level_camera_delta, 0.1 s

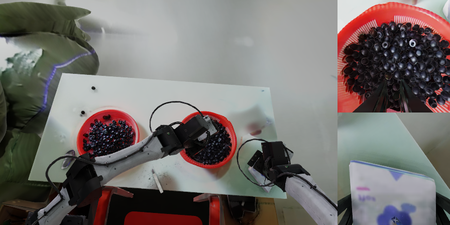R 397 869 177, 27 92 28, 77 -3 -64, 97. L 131 800 273, 52 79 31, 49 1 -87, 20. Camera 909, 1 90 43, 100 -1 0

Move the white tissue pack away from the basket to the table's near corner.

R494481506504500501501 L470468505500502504499
